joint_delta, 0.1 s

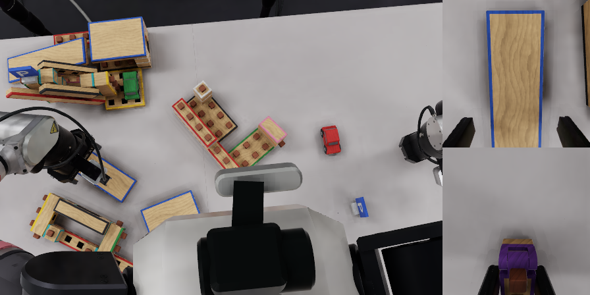R joints -16 -64 34 -75 -66 49 80, 227 -460 28, 0 0 -100, -27 96 0, 31. L joints -43 61 -62 -74 -93 -53 25, 263 326 45, -15 -21 -97, -79 62 -1, 83. Camera 82 21 1224, 15 -2 -99, -10 -100 0

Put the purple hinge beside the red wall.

R505493498487501502507469 L500500500500500500500501
